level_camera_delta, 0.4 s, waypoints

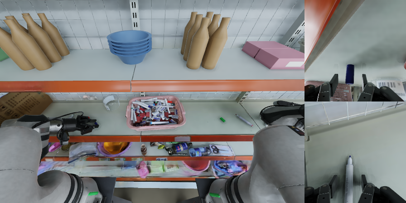R 766 608 443, 26 74 62, 92 0 -38, 48. L -366 591 388, 63 62 47, -60 0 80, 49. Camera 622, 0 71 70, 100 1 0

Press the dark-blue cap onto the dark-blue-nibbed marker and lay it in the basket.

R499499500500500500501 L500500499500501500500
